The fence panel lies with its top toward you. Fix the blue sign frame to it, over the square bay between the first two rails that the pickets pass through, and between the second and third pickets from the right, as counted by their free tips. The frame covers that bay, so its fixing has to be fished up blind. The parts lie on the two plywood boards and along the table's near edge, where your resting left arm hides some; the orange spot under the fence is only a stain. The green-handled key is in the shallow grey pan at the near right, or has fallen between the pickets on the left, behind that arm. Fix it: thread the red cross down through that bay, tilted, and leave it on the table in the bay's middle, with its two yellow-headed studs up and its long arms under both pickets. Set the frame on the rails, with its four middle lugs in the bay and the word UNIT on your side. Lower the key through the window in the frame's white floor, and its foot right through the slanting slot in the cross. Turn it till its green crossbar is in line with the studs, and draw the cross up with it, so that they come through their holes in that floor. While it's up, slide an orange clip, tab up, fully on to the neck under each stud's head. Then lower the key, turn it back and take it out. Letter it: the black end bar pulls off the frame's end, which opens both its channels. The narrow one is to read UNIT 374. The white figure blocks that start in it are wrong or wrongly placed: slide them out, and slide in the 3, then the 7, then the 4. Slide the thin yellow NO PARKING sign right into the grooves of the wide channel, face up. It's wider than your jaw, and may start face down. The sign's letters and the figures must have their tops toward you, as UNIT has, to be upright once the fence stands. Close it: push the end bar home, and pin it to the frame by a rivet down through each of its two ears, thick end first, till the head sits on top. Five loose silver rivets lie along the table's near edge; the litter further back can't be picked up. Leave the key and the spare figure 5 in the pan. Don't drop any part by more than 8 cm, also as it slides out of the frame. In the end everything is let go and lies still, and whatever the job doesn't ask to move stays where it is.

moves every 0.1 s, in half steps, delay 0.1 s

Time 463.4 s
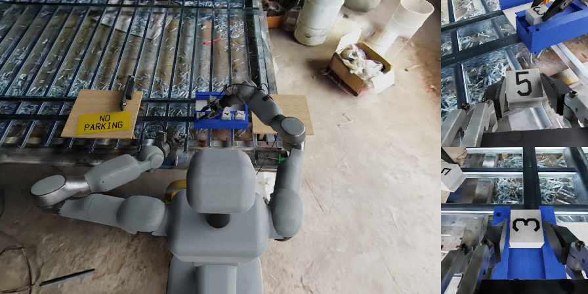C559 R480764463423564499499501600048e580700387 L459764430526562574595499467043e367698321

L561504490500520500490
L573506488500524500490
L544504495500514502490e505518519
L544504495500514502490e508520521
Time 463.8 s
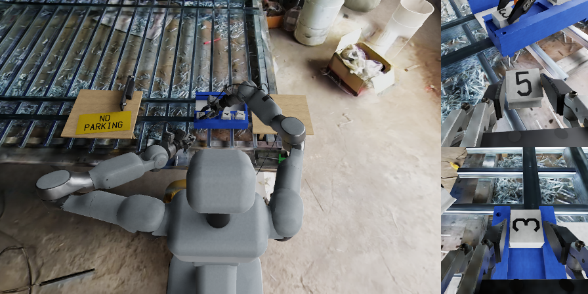C559 R480764463423564499499501600048e580700387 L472766427537562569589499454043e368700327

L558502494502520500490
L570504493502524500490
L542502497500514500490
L544504495500514500490
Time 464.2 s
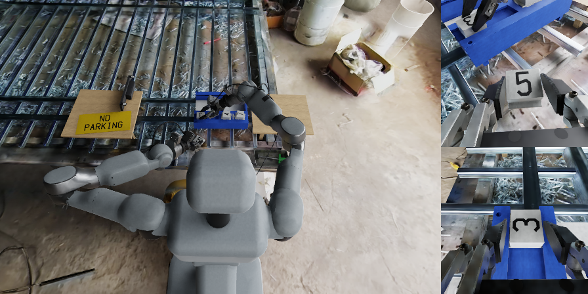C559 R480764463423564499499501600048e580700387 L483767426546562564582499442043e370702333

L558504494500520502490
L570504493500524502490
L542500499502516500490
L542502499502516500490
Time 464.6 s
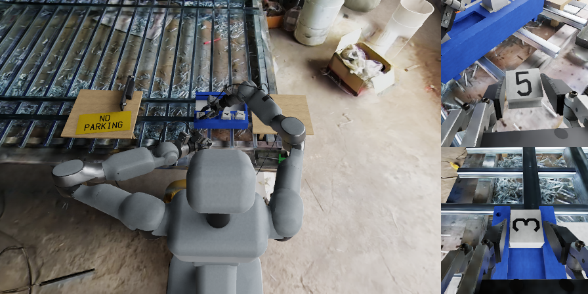C559 R480764463423564499499501600048e580700387 L495768423554562556573499431043e373704340

L558504496502520502490
L570504493500524502490
L542502497500514500490
L541502501502514500490
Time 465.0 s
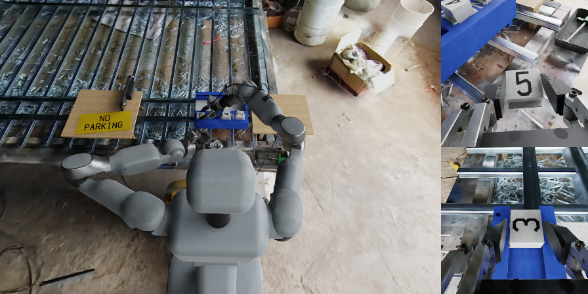C559 R480764463423564499499501600048e580700387 L506770421562563548562499421043e378706348

L560504496502520502490
L570504495500524502490
Re500510500 L544500499500516500490
Re500510500 L541502503502514500490
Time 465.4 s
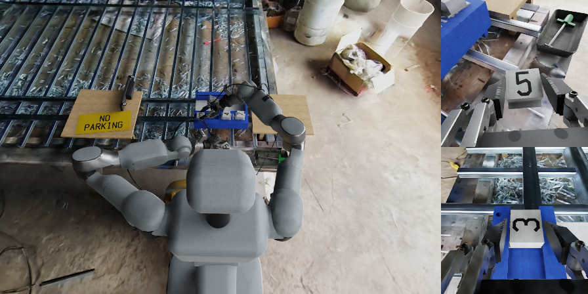C559 R480764463423564499499500600048e580701387 L519771418568563538549499413043e384707358

L556506497502520502490
L570504495502522502490e548488555
L543502501502514500490e533482539
L543504501502514500490
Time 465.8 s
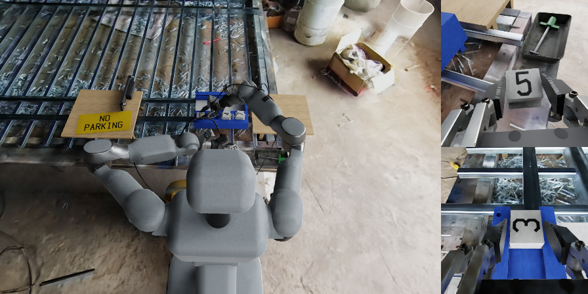C559 R480764463423564499499500600048e580702387 L531773416573563528536500407043e392707366

L557510499500520502490
L572508494500524502490
L543504505502514502490
L543506503502514500490
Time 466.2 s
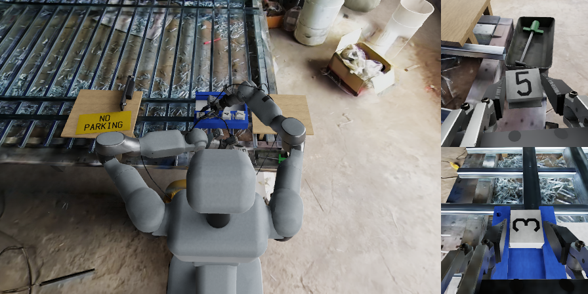C559 R480764463423564499499501600048e580702387 L541775414575564518523499403043e400706373

L557510499502520500490
L568512497502522500490
L543506505502514500490
L543508503500514502490
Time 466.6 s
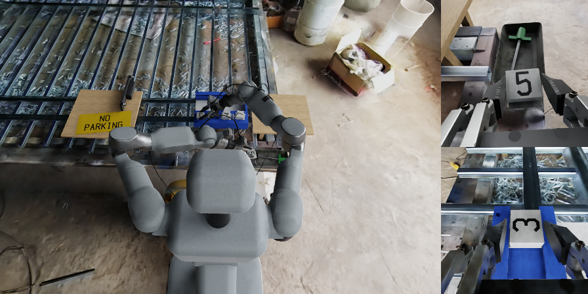C559 R480764463423564499499501600048e580702387 L554778411577563506508500400043e412707381

L557512501500518502490
L570512496502522500490
L543510505502514500490
L542516507502512502490
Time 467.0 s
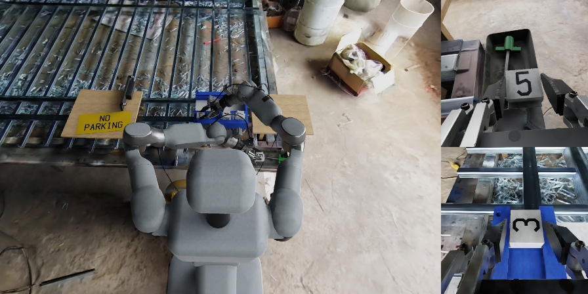C559 R480764463423564499499501600048e580702387 L564780409577564496495499400043e423707385

L551522502503516504490
L552520497500516502490
L527528506501508504490
L508536511503502508490
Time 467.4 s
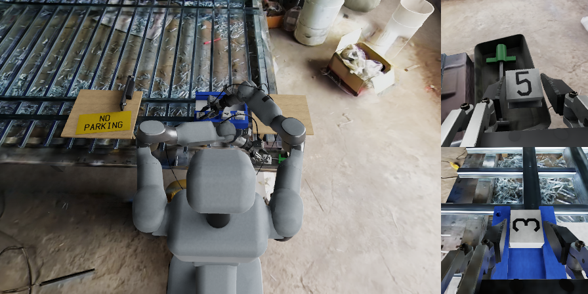C559 R480764463423564499499501600048e580702387 L573784407575565488484500401043e434708389

L503532506501502508490e516522499
L503516504e508522497
L503510508
L501512506502498502490
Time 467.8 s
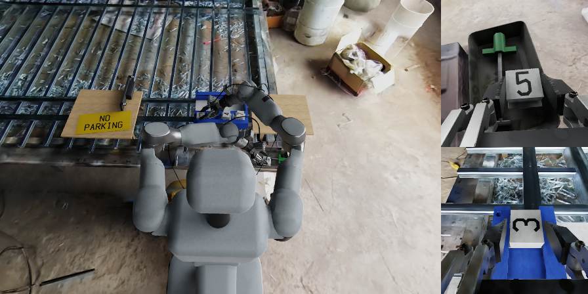C559 R480764463423564499499501600048e580702387 L574791408572568487483499402043e438711389

L501514504
L502512502
L502512502
L501514504
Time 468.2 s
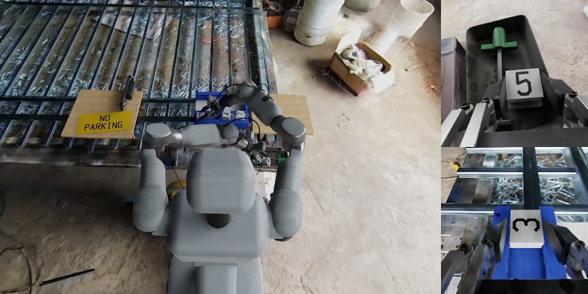C559 R480764463423564499499501600048e580702387 L574793408571569488483500401043e438713389

L499516504e501522496
L496514503500500502514e499520496
L494514501499498504508
L494512499499498504506
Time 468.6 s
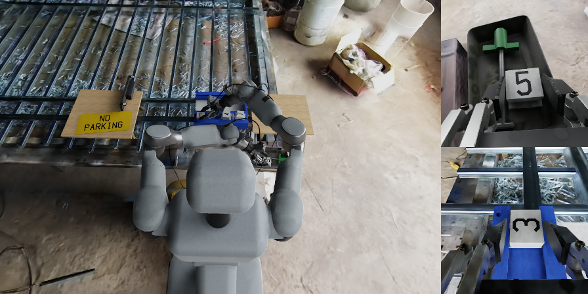C559 R480764463423564499499501600048e580702387 L574795408571569488483500401047e438715388

hold
L500496502
L502496502
L500496502
L501496504
L501496504
L501496504
L501496504
L501496504
L501496504
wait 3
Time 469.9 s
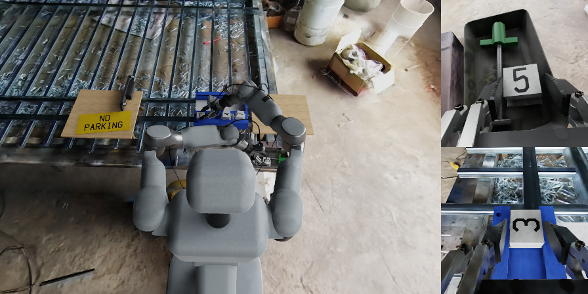C559 R480764463423564499499501600048e580702387 L574795408571570488484500401051e438715388

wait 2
L496492501
L494482501
L490466500
L488456498
R502492500 L468452503500496498500
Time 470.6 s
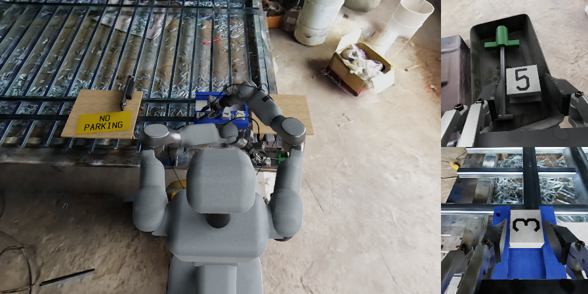C559 R480764463423564499499501600048e581702387 L572791409571570489484500401051e435713388

R502482500 L450454506500490498500
R500482502 L460470503500490500500
R500476500500502500500 L459478499502488498500
R502472500500504500500 L443482499502484498500
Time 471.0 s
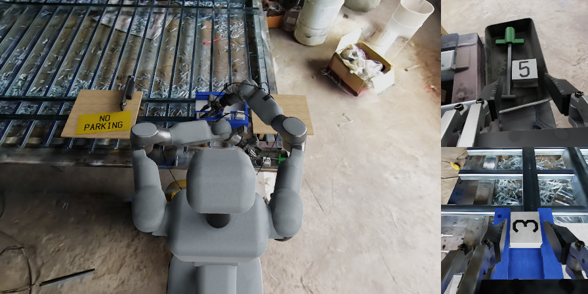C559 R480762463423564499499501600048e581700386 L564783412572569494492500400051e425710386

R502464502 L428486504500480500500
R498476500 L461488494498490500500
R508486499500512500500 L461488494498490498500
R520494497500520500500 L444486503500484498500e445480473
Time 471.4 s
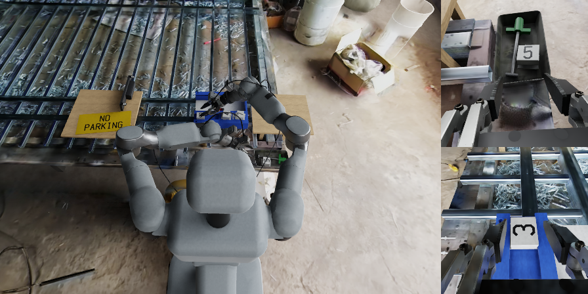C559 R482757464423564504505501600048e586698385 L552780413572569504505500400051e412708380

R523492490500520500500 L428486508500480500500e434474466
R506492487500512500500 L457490497500488500500
R506492487500512502500 L457490497500488500505
R517494493500520502500e548510474 L441488502500482498505
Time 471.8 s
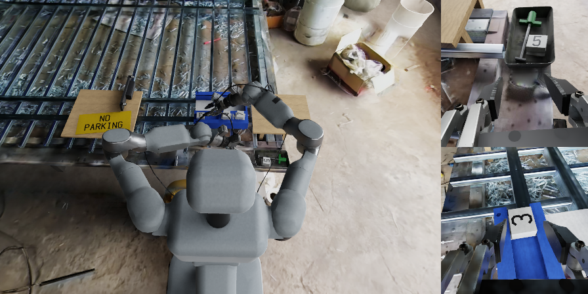C559 R486757464425564513517501599048e596698381 L541778416571569512516501401051e403705375

R525496492500522500500 L430486505500480498500e442476457
R508496489500512500500 L457492497500488500500e466472475
R506494489500512502506 L457490499500488500500
R517496493500520500506 L442488504500482498500
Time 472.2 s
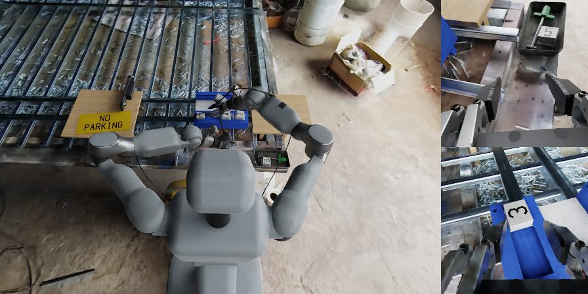C559 R490756463427564524532500595050e605699376 L529775418570568522530500405055e393702367

R525498492500522500500 L428486508500478500500
R508496489500512502500 L457490499500488500500e471480470
R511498490500514500500e522482484 L459488499500488498500e473478470
R519496495500520500500e525476482 L442488506500482500500
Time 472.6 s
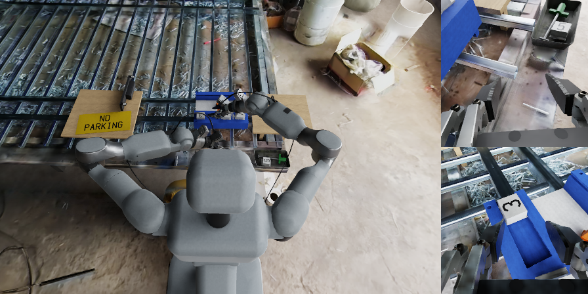C559 R495755463431564533544501590054e610700372 L518773420567568530541500409055e386700360

R525496492502520498500 L430486507500480500500
R515500491500514498500 L457490499500488500500
R511498490500514500500 L456488503502486500505
R519498495500520502500e518480485 L444486505500482498505
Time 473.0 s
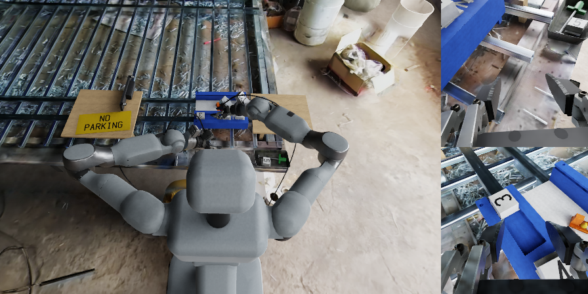C559 R499755463437565543556500583054e615698368 L506770422562568539552501415056e379698352

R523498490500522502500e519474483 L432484507500480498500
R515498491502514498500 L456488505502488500500
R511498492500512498505 L458488503500488500500
R520498497500520500505 L442486507500482498500e481484457
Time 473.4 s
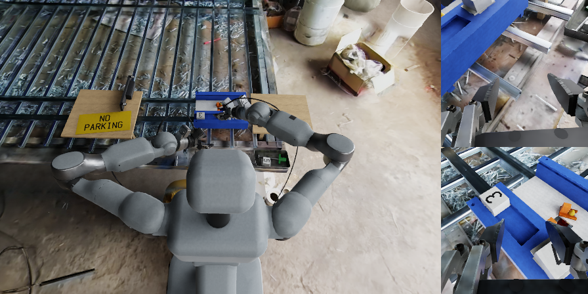C559 R504755462443564551567500574054e618695365 L494768424557568546562500422060e374697343

R525496494500522500500e512482488 L431482511502478498500e477484447
R511498490500514500500e505474495 L456490503500486500500
R513496496502514500500 L458492503500488500500
R522498496500520500500 L442490507500484500500
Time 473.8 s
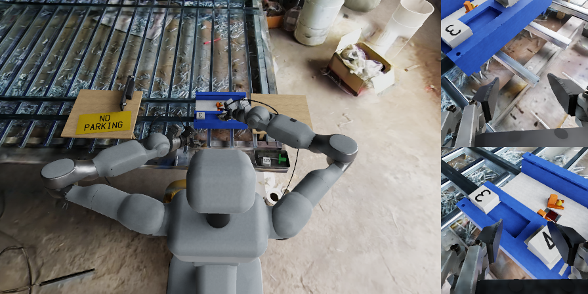C559 R508754462451564559577500564058e620693364 L483765426551567553572500430060e370695334

R525498492500524500500 L431488511500480500500
R511496492500514500500e502484498 L461490507500488500500
R511498492500512500500e500482500 L459492507500488500505
R524496498502520500500 L443490511500486498505
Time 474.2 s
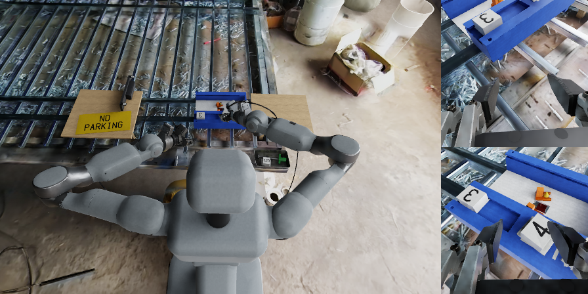C559 R513754461460565565585500552058e621692363 L471763429545567559579500439060e368694326

R523498492500524500500 L430490516500482498500
R511498494498514500500 L455494511500488500500
R507496495500512500505 L458496513498490500500
R520496497502522500505 L444494517498488500500
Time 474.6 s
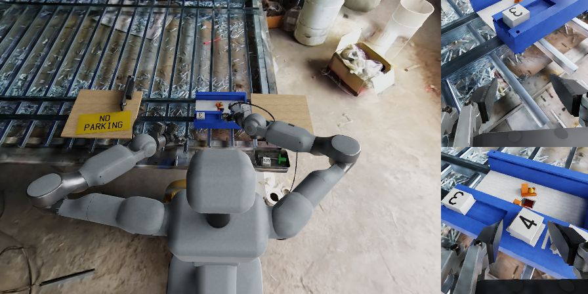C559 R519753461471565571593499538059e620692363 L460762431539568562585499448064e366694319

R519498493500524500500 L427492522500484500500
R507498493500512500500 L458496513500490500500
R510496496500512502500 L458500515498490500500
R522498496500522502500 L444498519496488501500
